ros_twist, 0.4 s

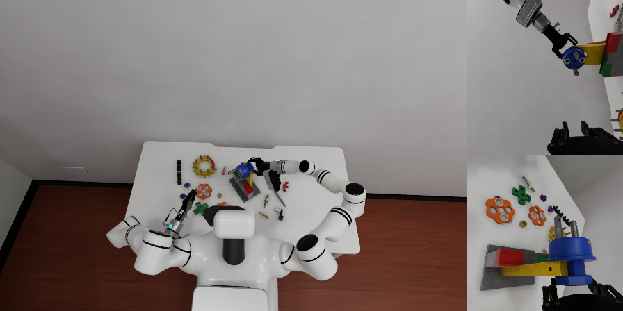R 462 -67 203, 36 65 -67, 59 40 70, 54. L 302 195 239, 91 -40 8, 8 -2 -100, 27. Camera -157 -18 1373, 50 3 -87, 4 -100 -2

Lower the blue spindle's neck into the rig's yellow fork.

right_twist: {linear: {x: 0.001, y: 0.002, z: -0.024}, angular: {x: 0.00, y: 0.00, z: 0.00}}
right_gripper: {position: 0.013}
left_twist: {linear: {x: 0.000, y: 0.000, z: 0.000}, angular: {x: 0.00, y: 0.00, z: 0.00}}
left_gripper: {position: 0.028}
